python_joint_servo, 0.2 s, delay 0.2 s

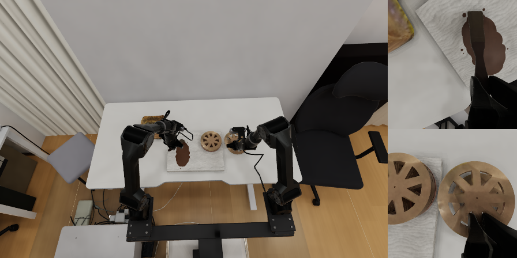R joints 23 123 -41 22 -16 -3, 335 -188 73, 41 8 -91, 6 -100 -6, 14. L joints -23 117 -63 3 38 7, 317 175 127, -2 1 -100, -54 -84 0, 19. Camera -189 45 1166, 51 1 -86, -3 -100 -3
right.servo_j([0.400, 2.146, -0.717, 0.377, -0.273, -0.046])
right.gripper.move(0.014)
left.servo_j([-0.410, 2.035, -1.096, 0.057, 0.668, 0.120])
left.gripper.move(0.019)

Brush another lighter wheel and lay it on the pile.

right.servo_j([0.438, 1.946, -0.734, 0.510, 0.004, -0.069])
right.gripper.move(0.000)
left.gripper.move(0.000)
